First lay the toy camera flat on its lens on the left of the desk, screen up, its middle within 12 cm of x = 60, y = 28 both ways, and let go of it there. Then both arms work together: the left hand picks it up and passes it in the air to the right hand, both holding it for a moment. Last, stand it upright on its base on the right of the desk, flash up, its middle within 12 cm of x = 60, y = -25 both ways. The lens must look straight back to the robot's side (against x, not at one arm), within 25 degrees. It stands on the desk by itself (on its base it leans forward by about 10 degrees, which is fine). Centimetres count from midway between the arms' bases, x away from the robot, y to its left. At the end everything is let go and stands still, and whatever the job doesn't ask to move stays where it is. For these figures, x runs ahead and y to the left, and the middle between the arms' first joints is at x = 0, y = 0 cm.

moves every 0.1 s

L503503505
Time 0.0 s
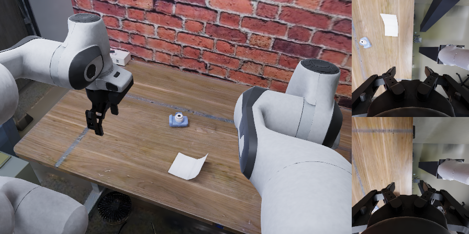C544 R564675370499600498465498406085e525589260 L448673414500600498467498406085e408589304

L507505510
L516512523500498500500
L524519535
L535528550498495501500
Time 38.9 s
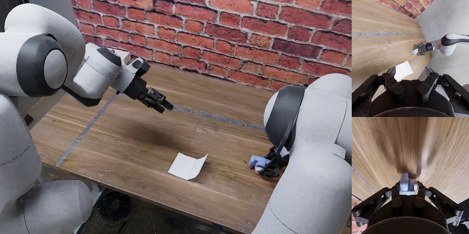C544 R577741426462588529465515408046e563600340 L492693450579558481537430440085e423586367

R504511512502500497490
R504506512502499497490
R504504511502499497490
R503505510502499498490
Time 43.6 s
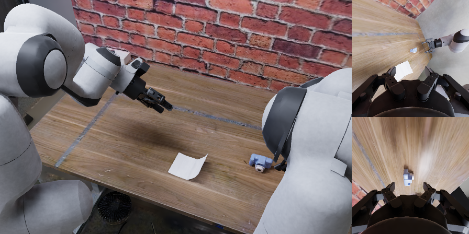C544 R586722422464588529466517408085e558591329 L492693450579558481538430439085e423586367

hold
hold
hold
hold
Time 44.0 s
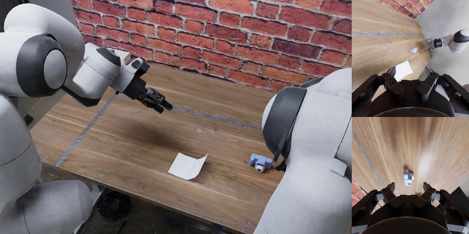C544 R586722422464588529466517408085e558591329 L492693450579558481538430439085e423586367

hold
hold
hold
hold
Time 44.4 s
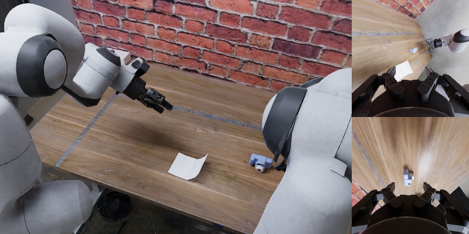C544 R586722422464588529466517408085e558591329 L492693450579558481537430440085e423586367

hold
hold
hold
hold
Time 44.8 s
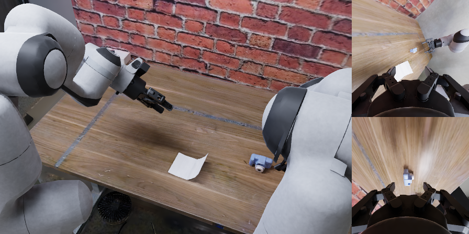C544 R586722422464588529466517408085e558591329 L492693450579558481537430440085e423586367

done
